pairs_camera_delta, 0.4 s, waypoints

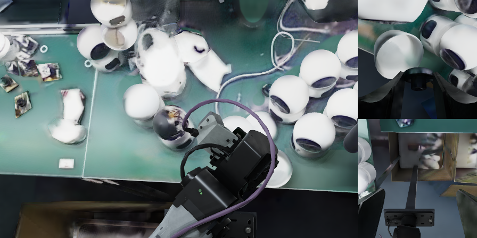R 745 -97 665, 19 -26 95, 98 2 -19, 87. L 169 82 912, 35 -30 89, 58 -67 -46, 35. Camera 1060, -18 -24 -95

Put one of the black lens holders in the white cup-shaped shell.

R: position x=+0 y=+0 z=+0 | L: position x=+8 y=+6 z=+8 rotation rx=+2.9 ry=-5.6 rz=-5.1 grip=-35
